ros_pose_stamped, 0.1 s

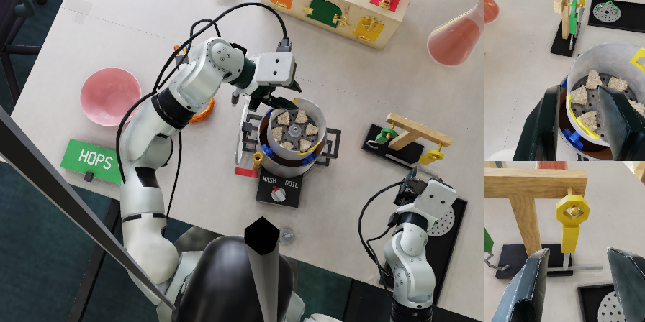R 339 -250 138, 92 -11 -39, -11 -99 2, 42. L 360 37 220, 16 -81 -57, -98 -19 0, 28. Camera 87 24 936, 18 7 -98, 38 -92 0
right_pose: {position: {x: 0.3391, y: -0.2499, z: 0.1377}, orientation: {x: 0.831, y: -0.040, z: 0.553, w: 0.037}}
right_gripper: {position: 0.0422}
left_pose: {position: {x: 0.3605, y: 0.0367, z: 0.2199}, orientation: {x: 0.684, y: -0.562, z: 0.359, w: 0.297}}
left_gripper: {position: 0.0284}

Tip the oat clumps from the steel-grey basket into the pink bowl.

right_pose: {position: {x: 0.3375, y: -0.2526, z: 0.1367}, orientation: {x: 0.835, y: -0.042, z: 0.547, w: 0.039}}
right_gripper: {position: 0.0425}
left_pose: {position: {x: 0.3655, y: 0.0384, z: 0.2140}, orientation: {x: 0.691, y: -0.565, z: 0.350, w: 0.284}}
left_gripper: {position: 0.0294}
